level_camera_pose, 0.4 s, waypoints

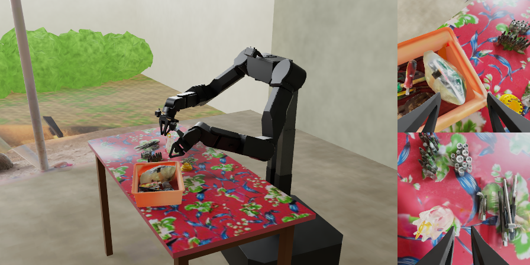R -187 705 1920, -29 88 -38, -78 1 63, 21. L -110 665 1559, -66 71 23, 32 0 95, 60. Camera 795, 0 34 94, 100 0 0
R453676730471588462422501563021 L472666640434571523532500595060

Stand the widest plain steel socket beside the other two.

R436677706476586454412500547022 L483675661434567534545500589074
